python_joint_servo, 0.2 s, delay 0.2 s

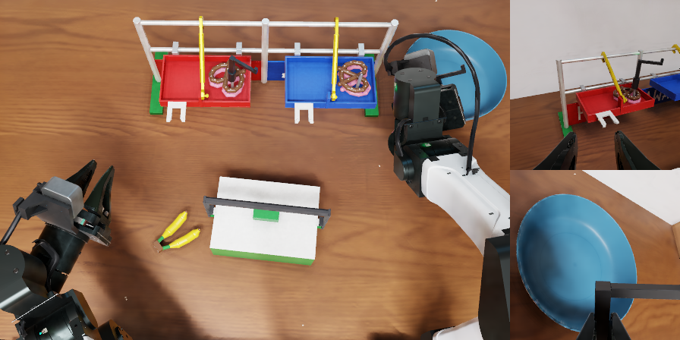R joints 12 96 52 5 37 -21, 439 -278 142, 71 -49 -50, -9 -77 63, 7. L joints 33 32 12 17 55 1, 257 257 239, 93 -36 -3, -36 -93 0, 23. Camera 28 32 901, 33 1 -94, 1 -100 -1
right.servo_j([0.207, 1.673, 0.910, 0.087, 0.654, -0.366])
right.gripper.move(0.007)
left.servo_j([0.581, 0.560, 0.202, 0.297, 0.959, 0.015])
left.gripper.move(0.023)

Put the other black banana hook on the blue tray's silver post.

right.servo_j([0.338, 1.736, 0.932, 0.323, 0.812, -0.233])
right.gripper.move(0.000)
left.gripper.move(0.024)
